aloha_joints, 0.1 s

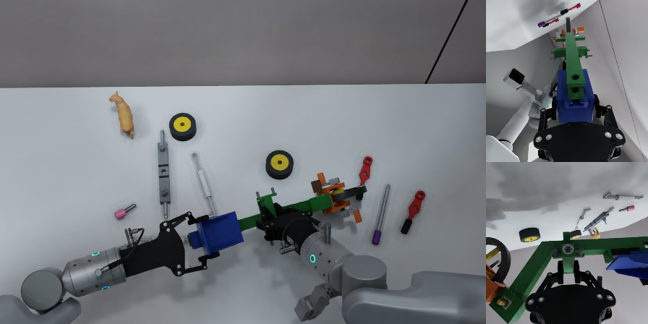R joints 77 36 -100 -112 -69 -1 48, 466 31 126, 67 45 -60, -38 89 24, 16. L joints -79 72 118 -97 128 46 22, 405 146 167, 35 -93 -8, 88 29 36, 54. Camera 110 81 1052, 44 0 -90, 1 -100 0
[-1.373, 1.252, 2.061, -1.685, 2.237, 0.802, 0.378, 0.76, 1.336, 0.627, -1.737, -1.959, -1.206, -0.012, 0.832, 0.23]

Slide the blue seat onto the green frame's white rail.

[-1.366, 1.215, 2.057, -1.679, 2.248, 0.787, 0.344, 0.60, 1.336, 0.627, -1.737, -1.959, -1.206, -0.012, 0.833, 0.00]
